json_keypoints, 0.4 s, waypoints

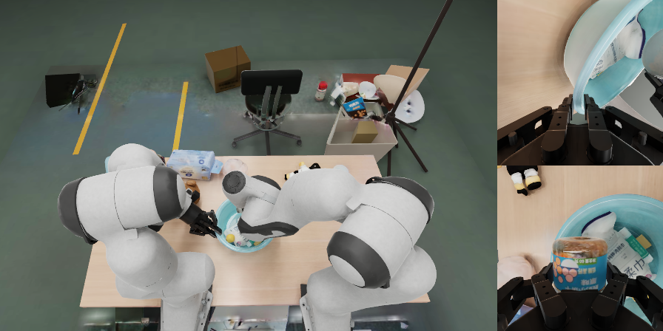R 318 42 132, 25 -13 -96, -97 -5 -25, 69. L 214 163 93, -30 -72 -62, 38 -69 62, 15. Camera -163 33 1147, 55 2 -84, 5 -100 1
{"right": {"points": [287.9, 57.8, 247.2, 361.4, 44.8, 143.2, 275.0, 40.1, 121.0]}, "left": {"points": [250.0, 249.5, 167.8, 220.5, 150.6, 104.1, 207.2, 174.6, 82.6]}}

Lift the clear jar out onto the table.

{"right": {"points": [322.1, 10.1, 274.8, 364.0, -4.7, 160.6, 315.2, -5.6, 153.5]}, "left": {"points": [250.1, 249.9, 168.8, 217.9, 156.3, 100.2, 210.2, 170.1, 87.8]}}
